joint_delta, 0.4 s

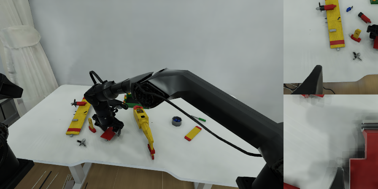R joints 60 163 -131 -15 63 86, 288 127 24, 20 -9 -98, -32 -95 3, 67. L joints 0 -1 -31 1 75 0, 81 304 343, 75 -3 -66, -4 -100 0, 100. Camera -175 -57 511, 85 9 -52, 11 -99 0

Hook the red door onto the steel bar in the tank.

R496500500500493500498
